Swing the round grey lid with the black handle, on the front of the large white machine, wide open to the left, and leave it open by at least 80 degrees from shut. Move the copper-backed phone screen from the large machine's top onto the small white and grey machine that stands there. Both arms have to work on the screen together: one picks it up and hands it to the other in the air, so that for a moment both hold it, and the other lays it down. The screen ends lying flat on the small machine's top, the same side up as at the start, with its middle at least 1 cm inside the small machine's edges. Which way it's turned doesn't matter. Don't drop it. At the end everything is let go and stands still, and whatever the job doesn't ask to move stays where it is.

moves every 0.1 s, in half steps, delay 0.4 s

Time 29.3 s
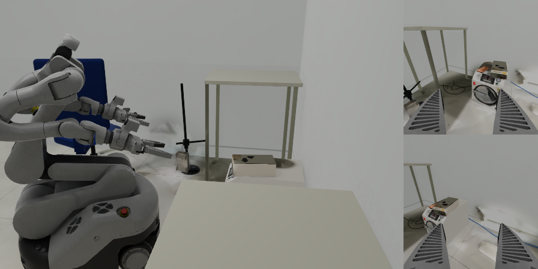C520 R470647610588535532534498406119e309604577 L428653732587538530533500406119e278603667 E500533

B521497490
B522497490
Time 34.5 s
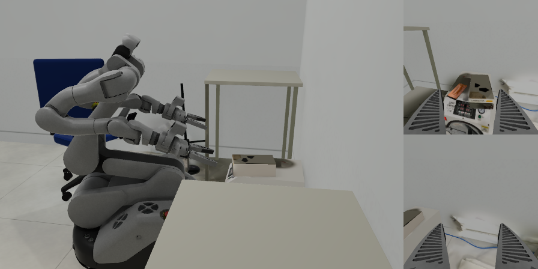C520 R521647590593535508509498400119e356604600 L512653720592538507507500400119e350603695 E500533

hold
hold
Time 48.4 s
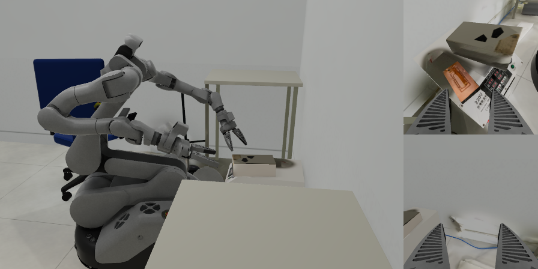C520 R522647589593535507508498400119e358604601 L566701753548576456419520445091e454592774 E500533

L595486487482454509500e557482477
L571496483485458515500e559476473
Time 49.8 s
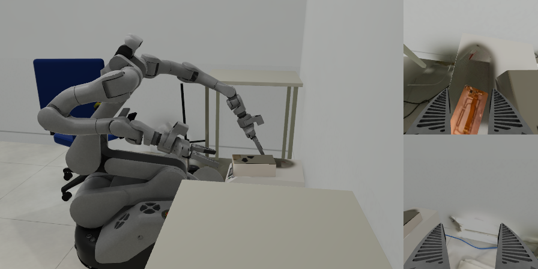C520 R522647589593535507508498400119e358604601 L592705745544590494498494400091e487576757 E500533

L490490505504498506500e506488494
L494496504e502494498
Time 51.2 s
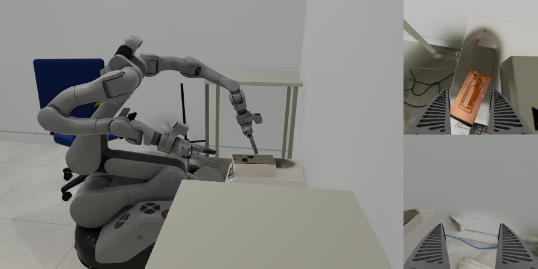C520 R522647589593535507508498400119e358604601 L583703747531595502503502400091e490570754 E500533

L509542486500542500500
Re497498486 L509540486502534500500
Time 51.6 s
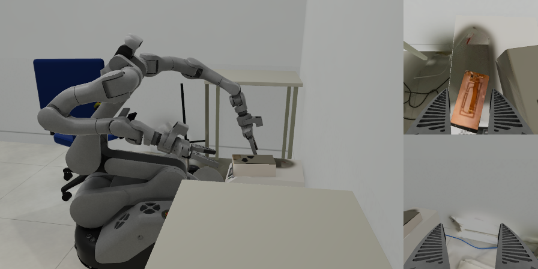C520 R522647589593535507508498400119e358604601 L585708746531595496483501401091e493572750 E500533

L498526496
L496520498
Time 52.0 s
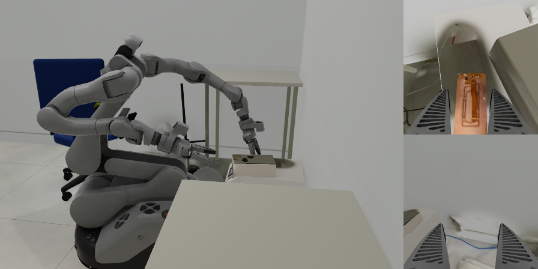C520 R522647589593535507508498400119e358603599 L587714744530595489462502407091e497577743 E500533

L496506500
R504504508502500502500 L496504500500502500471
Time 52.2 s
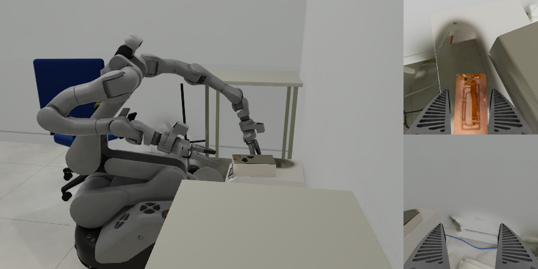C520 R522647589593535507508498400119e358603599 L587716744530595489461501408091e498579741 E500533

R505506518504498502500 L496502502502502500471
R514510545508494504500 L496504504502500500486
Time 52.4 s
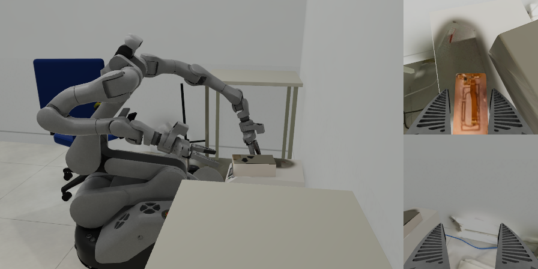C520 R522647589593535507508498400119e358603599 L587717744529595489461501408091e498579741 E500533

R521516563510492506500e523548479 L496502502
R530520586514490509500e543572478 L496498502
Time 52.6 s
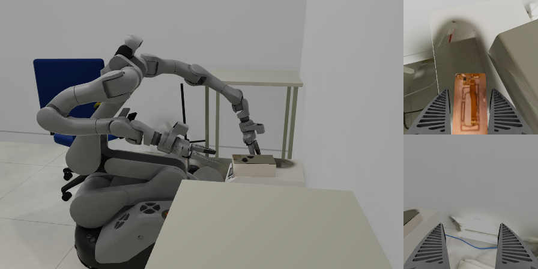C520 R522648589593535507508498400119e358604599 L587717743530595489461501408084e498580741 E500533

R535524604517488511500 L496496502
R539524610517486511495 L498478502
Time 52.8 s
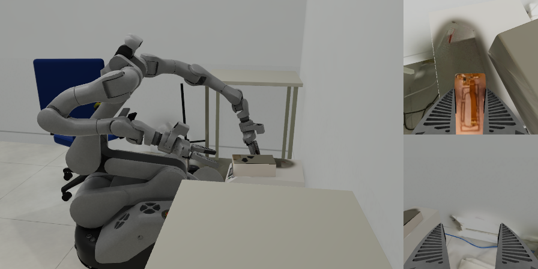C520 R523649591593537508509500400119e359605598 L587717743530595489461502408064e498579741 E500533

R542522612517486511495 L500460500
R542524612517486513495 L504436502
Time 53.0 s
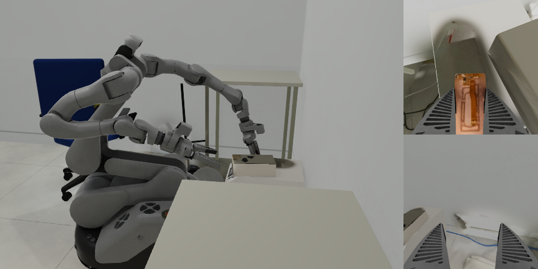C520 R525651598591539512511504401119e361610597 L587717743530595489461502408064e498579741 E500533

R542524612519486513500 L504422502
R543524610519488511500 L504414502
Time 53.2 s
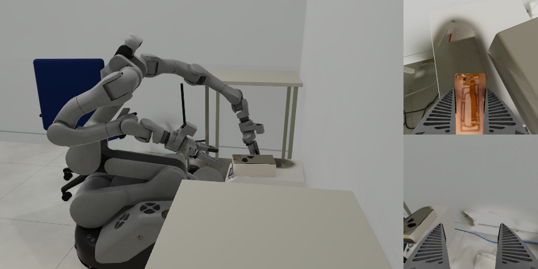C520 R527655608589542518515511402118e367619596 L587717743529595489461502408064e498578742 E500533

R542524612519488511500 L504416500498496500500
R542524612517488513500 L502432498500486500500
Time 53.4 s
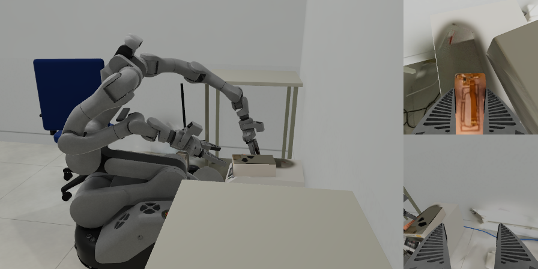C520 R530658620585545525519518403113e375627598 L586712743529595489461502408064e497575744 E500533

R542524614517486513500 L502448494500478498500
R540522616513486511493e582524534 L495470486500470500500
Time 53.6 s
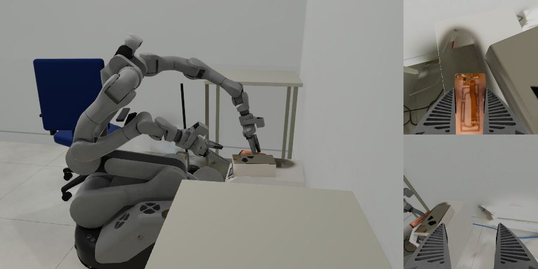C520 R534661631582548532522525406111e385635602 L586705743529595489461502408064e495570747 E500533

R536522616510486508493e573518526 L493486488500464500500
R534522614500486504495 L489498485500462500500
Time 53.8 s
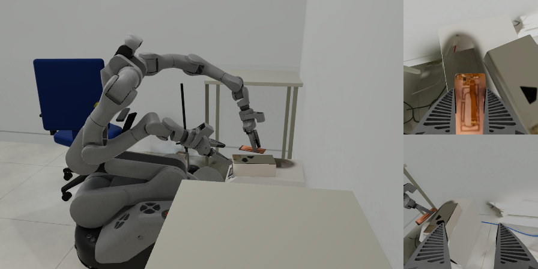C520 R537665642578549538525532409111e393639607 L586698743529595490463502407064e494565749 E500533

R532522616492486500500 L485504485500462502500
R535522612480486495500 L489502483498462502500
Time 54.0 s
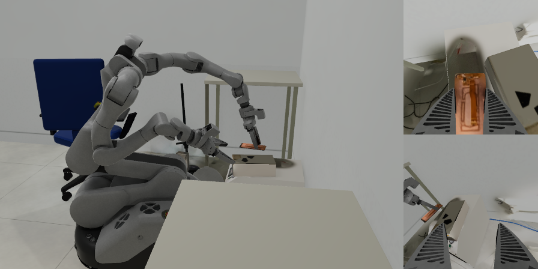C520 R541668653574551545527538412110e402642612 L587694742531595493472502404064e492563751 E500533

R535520610474486493500 L491500484498460500500
R535518610472486491500 L491500484500460500500
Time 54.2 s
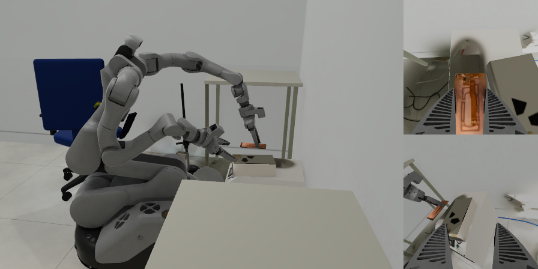C520 R544671664570552549530541414104e409643614 L586692741532595497485502401064e491562753 E500533

R535516610470486491500e581498526 L491500484500460500500
R535516610470486491495e585490530 L493498482500460498500
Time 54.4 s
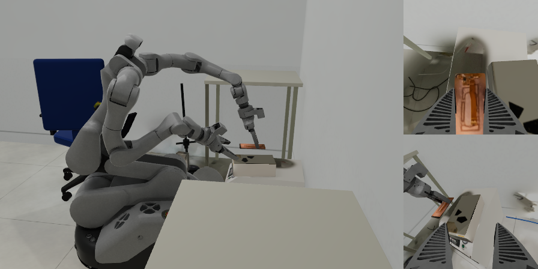C520 R546674676567554551534538414103e414644617 L585692739531595501499502400064e490564754 E500533

R537512608473486489495 L493498480500460498500
R531508594476488491500 L493500480498464500500
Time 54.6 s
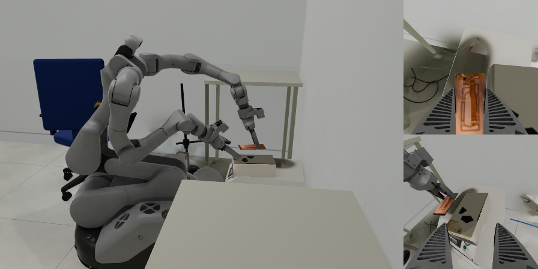C520 R548678687566558549540529413103e420644619 L584692738530595506513502401064e490565755 E500533

R526504577480490493500 L495500482498468500500e517490479
R519498553488494493500 L497500486500478500500e517482477
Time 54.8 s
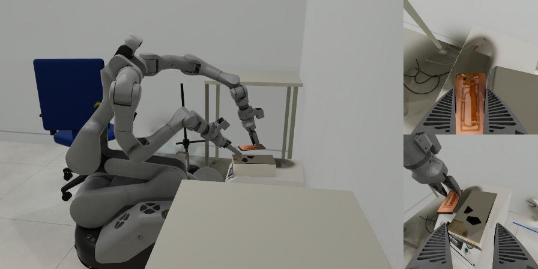C520 R550681698565561546544519412102e427643622 L583692737529595510527502404064e490566755 E500533

R514494535492496494500e538492504 L511484489500488498500
R509494514496498496500e528498495 L508488492
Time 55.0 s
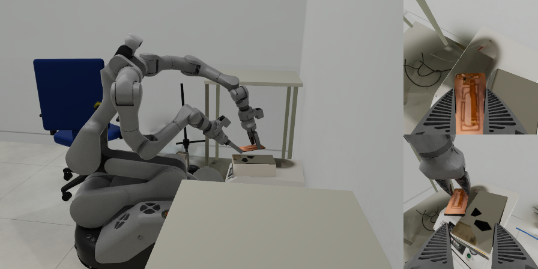C520 R553684708564564543549509413098e434642626 L582691735528595515540502409064e490567754 E500533

R510492502 L502496498
R504494500 L502496500
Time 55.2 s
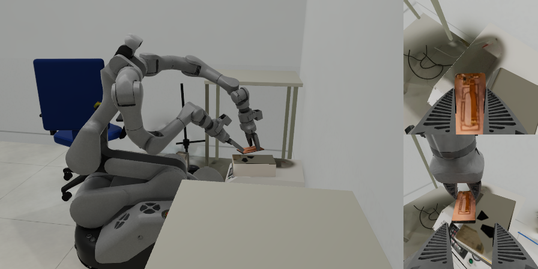C520 R555685715564565541552504414098e439639630 L580693734525595517550502413064e492567752 E500533

R502496502 L502496500
R502496502 L500496498
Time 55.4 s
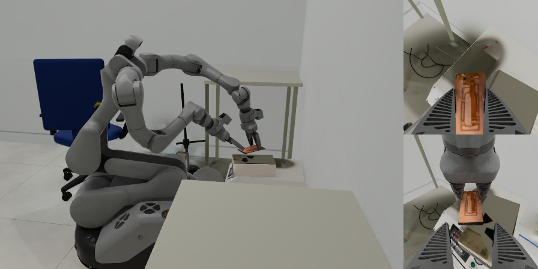C520 R555685717564565541552501415098e442639631 L581692733525595518552502415064e493566751 E500533

R502496502
R500496502
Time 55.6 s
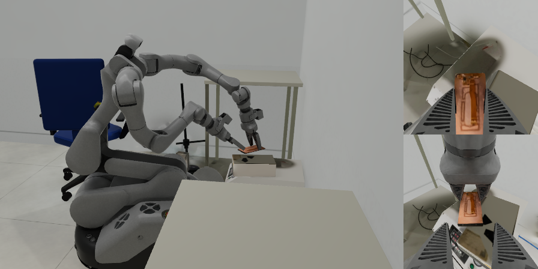C520 R556685717565565540552501415098e443639630 L581692733525595518552502415064e493566751 E500533

hold
hold
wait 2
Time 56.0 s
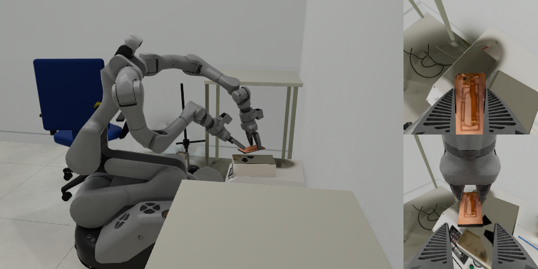C520 R556684717565565540553501415098e443639630 L581692733525595518553502415064e493565751 E500533

R508510504
R515520511
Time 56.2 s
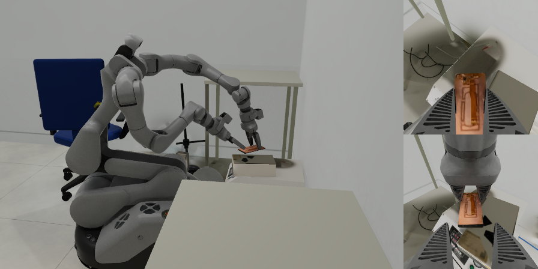C520 R556684718565564541553501415098e443639630 L581692733525595518553502415064e493565751 E500533

R527532517500500500493
R537540524500500500493
R535532520e544492494
R529520513e543494490
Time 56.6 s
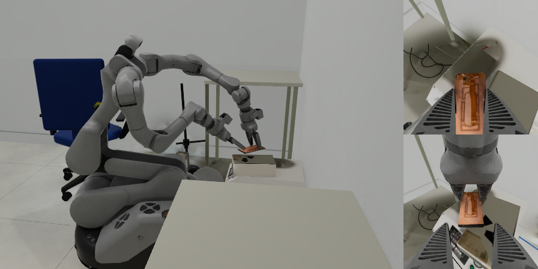C520 R557686718564565541553501415098e444638630 L581692733525595518553502415064e493565751 E500533

R524512503
R516508503
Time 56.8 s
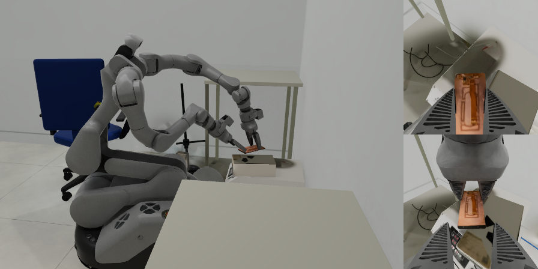C520 R559690720564565541553501415092e446638630 L581691733525595518553502415064e493565751 E500533

R506504504
R500500506
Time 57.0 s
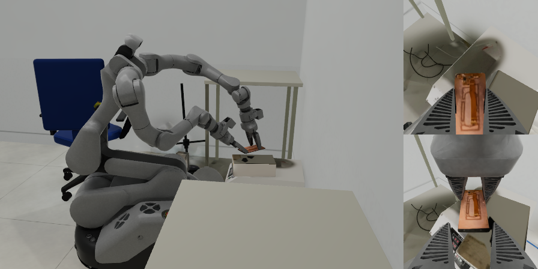C520 R562693723564565541553501415090e450637630 L581691733525595518553502415064e493565751 E500533

R498500504502500500473
R498500504502500500473
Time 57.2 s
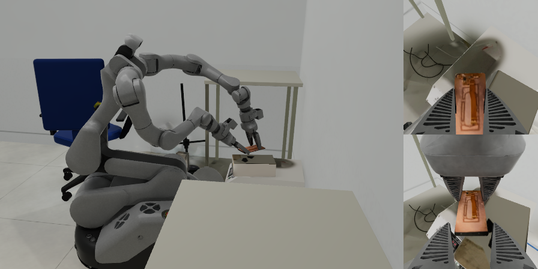C520 R564694722565565540553500415090e452637630 L581691733525595518553502415064e493565751 E500533

R498502502500500502488
R498502500500500502491
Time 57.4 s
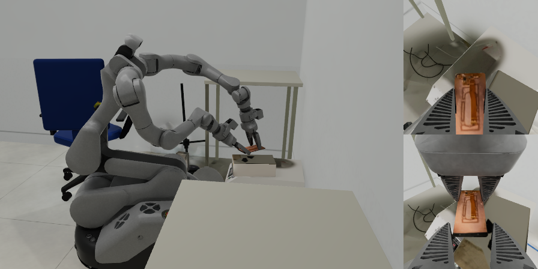C520 R565694722565565540553500415090e453636630 L581691733525595518553502415064e493565751 E500533

R498502500500500500491
R500502500500500500491
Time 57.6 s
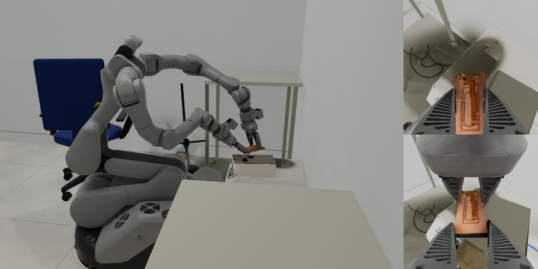C520 R565694723565564540553500415074e453636630 L581691733525595518553502415064e493565751 E500533

hold
hold
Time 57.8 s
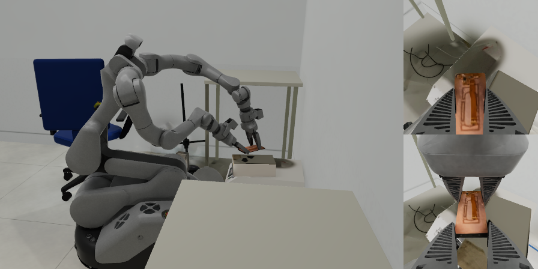C520 R565694723565565540553500415072e453636630 L581691733525595518553502415064e493565751 E500533

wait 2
L502500500500500500525
L502500500500500500525
L500500502500500500515
hold
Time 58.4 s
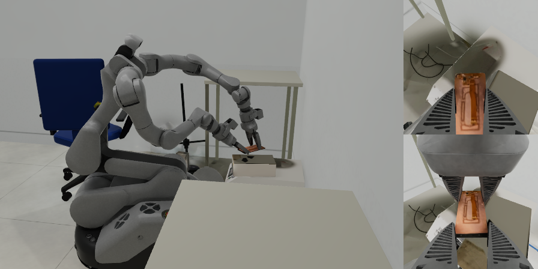C520 R565694723565565540553500415072e453636630 L581691733525595518553502415064e493565751 E500533

hold
hold
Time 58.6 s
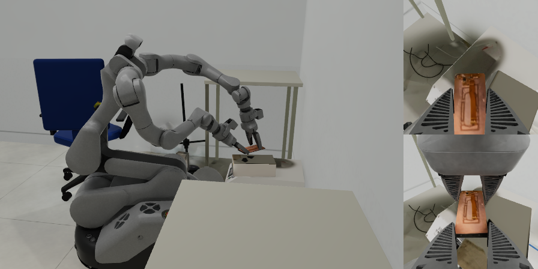C520 R565694723565565540553500415072e453636630 L581691733526595518553502415080e493565751 E500533

hold
L502494502
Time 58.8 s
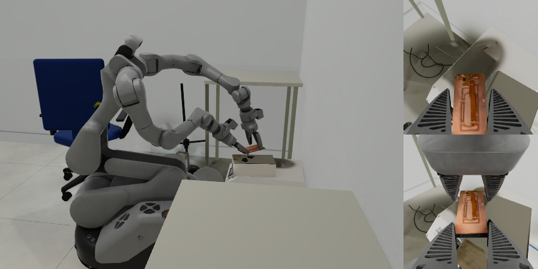C520 R565694723565565540553500415072e453636630 L581691733526595518553502415087e493565751 E500533

L504488502
R499498490500504502490 L508474508500502500505
R497498482500506502490 L509462512500502500505e502458492
R492500458498514506490e492508492 L517458529502512500506e498450494
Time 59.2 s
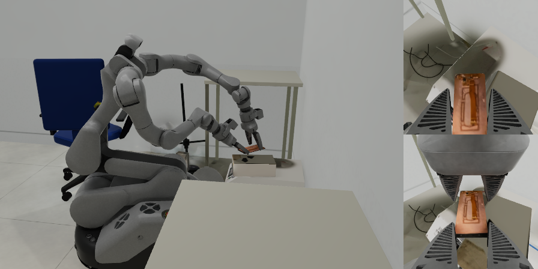C520 R564694723565565540553500415072e453636630 L581691733526595518553502415087e493565751 E500533

R487502439498522508490e482508493 L534446538500524496500
R490502423496526508490 L531456556500534498505
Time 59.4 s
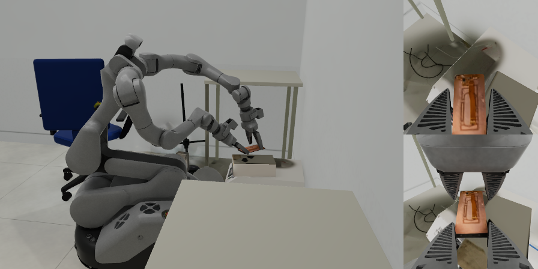C520 R565694723565565540553500415072e452636630 L582690733526595517552501415088e493564751 E500533

R484508423496526508490 L525466567502536500500
R483512445498520508490 L521468567502536500505
